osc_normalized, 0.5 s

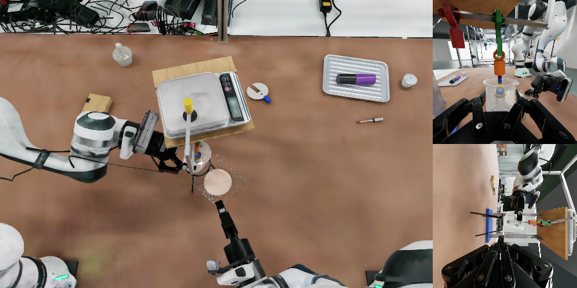R 216 4 130, 92 40 -1, 0 3 100, 2. L 341 72 197, -23 -97 -13, -97 23 0, 68. Camera 3 0 1023, 42 2 -91, 3 -100 -1

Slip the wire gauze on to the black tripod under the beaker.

[0.018, -0.015, 0.001, 0.000, 0.000, 0.000, 0.99, 0.004, 0.001, 0.008, 0.000, 0.000, 0.000, 0.38]
